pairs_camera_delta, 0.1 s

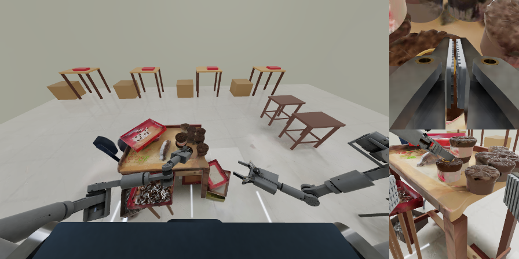R 244 220 640, -81 -27 52, 57 -54 62, 78. L -43 155 823, 27 -7 96, 95 20 -25, 2. Base. Camera 745, 0 -75 -66

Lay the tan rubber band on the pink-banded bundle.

R: position x=+0 y=+0 z=+0 rotation rx=+0.1 ry=+0.0 rz=+0.1 grip=+2 | L: position x=-1 y=+1 z=+3 rotation rx=+0.3 ry=-0.1 rz=+0.2 grip=-2 | base forward=+0 left=+0 turn_left=+0.0
